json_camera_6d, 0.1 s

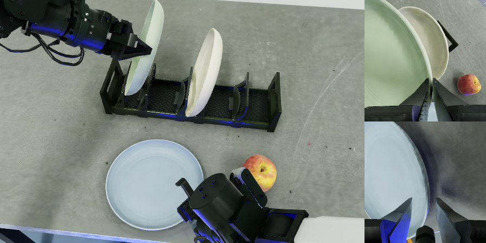R 12 172 603, -43 11 90, 56 81 17, 26. L -64 -123 558, 72 13 68, 62 33 -72, 4. Camera 623, 0 -58 -81
{"right": {"position": [0.012, 0.172, 0.603], "rotation": [0.709, -0.576, 0.406, 0.562, 0.810, 0.168], "gripper": 0.026}, "left": {"position": [-0.064, -0.123, 0.558], "rotation": [0.317, -0.936, -0.153, 0.618, 0.326, -0.715], "gripper": 0.004}}

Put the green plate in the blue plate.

{"right": {"position": [0.028, 0.161, 0.571], "rotation": [0.666, -0.634, 0.394, 0.624, 0.762, 0.172], "gripper": 0.035}, "left": {"position": [-0.060, -0.083, 0.517], "rotation": [0.464, -0.863, -0.199, 0.565, 0.462, -0.684], "gripper": 0.000}}
